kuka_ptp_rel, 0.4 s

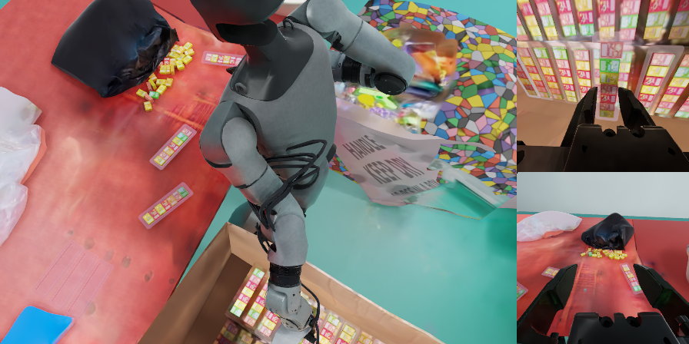R joints 47 -15 13 -46 5 -1 6, 163 -137 190, 93 17 -31, 17 -98 -3, 82. L joints 33 11 67 48 -26 46 -21, -265 274 -25, -18 0 -98, 98 1 -18, 29. Camera -244 418 1047, 23 -35 -91, -84 -54 0

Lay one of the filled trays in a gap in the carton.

L: PTP_REL {A1 -1.08, A2 -0.05, A3 0.36, A4 3.88, A5 0.51, A6 -3.67, A7 0.18}
L: GRIP(16.4)
